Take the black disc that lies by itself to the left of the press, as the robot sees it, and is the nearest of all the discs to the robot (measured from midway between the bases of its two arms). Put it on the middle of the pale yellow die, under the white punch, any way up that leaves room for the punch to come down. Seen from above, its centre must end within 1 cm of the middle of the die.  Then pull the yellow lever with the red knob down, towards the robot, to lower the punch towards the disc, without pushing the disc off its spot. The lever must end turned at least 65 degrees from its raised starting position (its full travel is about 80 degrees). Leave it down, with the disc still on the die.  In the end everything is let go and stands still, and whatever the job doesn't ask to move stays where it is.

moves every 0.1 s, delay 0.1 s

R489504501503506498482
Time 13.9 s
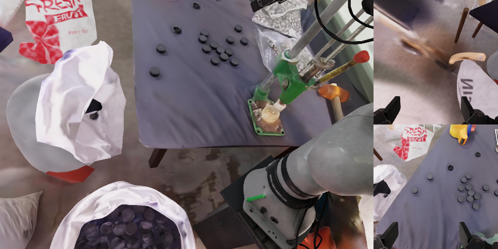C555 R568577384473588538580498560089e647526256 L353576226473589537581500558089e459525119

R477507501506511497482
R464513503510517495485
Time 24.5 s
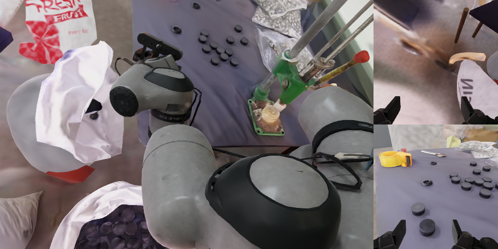C555 R527654407530542586594500467071e543568258 L353576226473589537581500558089e459525119

R495503503
R497503503
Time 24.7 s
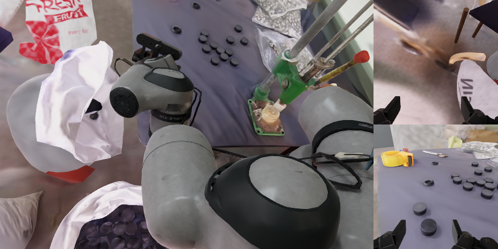C555 R526654407529542586595499469071e543569258 L353576226473589537581500558089e459525119

R499503502
R500503502
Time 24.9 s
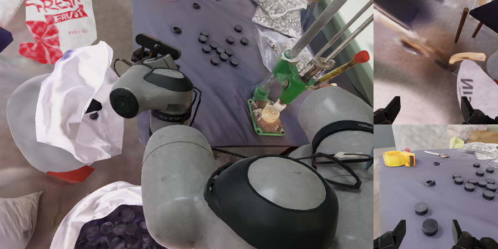C555 R526654407528542587595499470071e543569258 L353576226473589537581500558089e459525119

R500502501
R500502500
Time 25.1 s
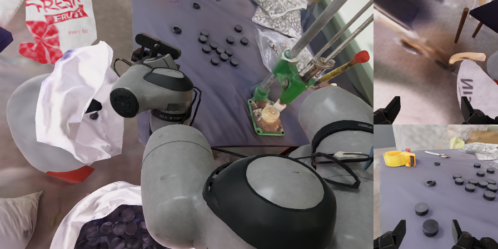C555 R526654408528541587595499470071e543569258 L353576226473589537581500558089e459525119

R500502499
R501502499
R501502499
R501502499
R501502499
R501502499
R501502499
R504512507499501501489
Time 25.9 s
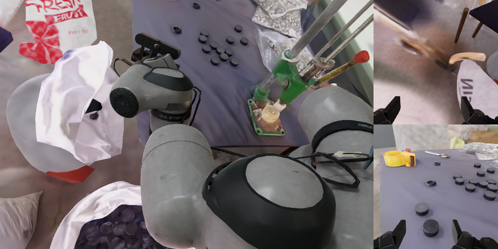C555 R526654408528542587595499470071e542569258 L353576226473589537581500558089e459525119

R506522514499501501489
R508532522499501501491
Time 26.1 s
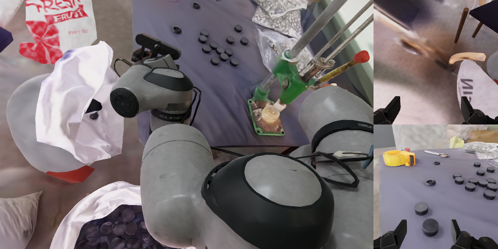C555 R526656408528542586595499469064e542570259 L353576226473589537581500558089e459525119

R509536529
R507532527
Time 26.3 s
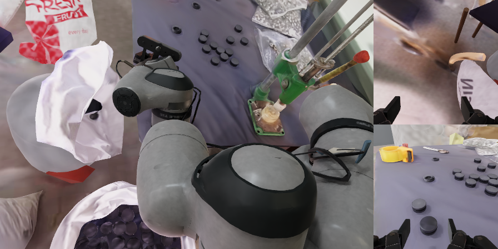C555 R528661411528544585595499469060e539572262 L353576226473589537581500558089e459525119

R504527523
R500516514
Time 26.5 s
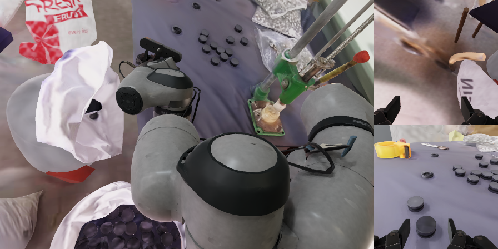C555 R529665414529544585595499468060e537574266 L353576226473589537581500558089e459525119

R497507507
R495501502
